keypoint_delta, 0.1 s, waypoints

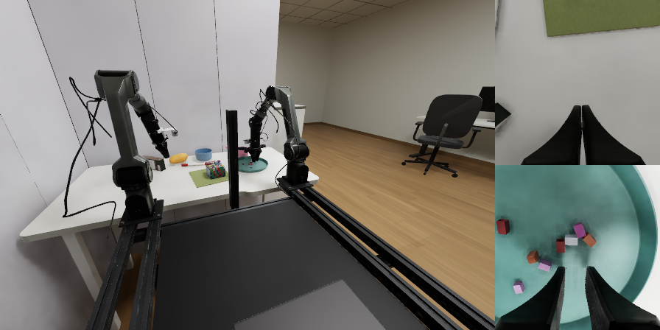R 48 411 1053, 2 100 -3, 74 1 67, 19. L -392 308 841, 24 97 9, 42 -2 -91, 0. Camera 442, 0 39 92, 100 0 0

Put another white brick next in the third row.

R498506497503500504497500497 L502500500498500500498500500
